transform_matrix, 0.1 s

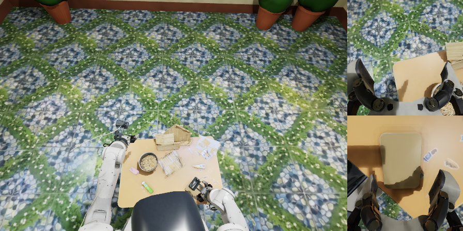R 246 -187 38, 30 36 -88, 78 -63 1, 97. L 554 253 187, 79 -10 -61, -15 -99 -3, 126. Camera 72 -11 1275, 49 -1 -87, 1 -100 2
right matrix: 0.552 0.778 0.300 0.246 0.687 -0.629 0.364 -0.187 0.472 0.005 -0.881 0.038; gripper: 0.097
left matrix: 0.599 -0.146 0.787 0.554 -0.115 -0.989 -0.096 0.253 0.792 -0.033 -0.610 0.187; gripper: 0.126

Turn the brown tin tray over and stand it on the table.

right matrix: 0.551 0.779 0.298 0.244 0.688 -0.627 0.366 -0.187 0.472 0.004 -0.882 0.037; gripper: 0.096
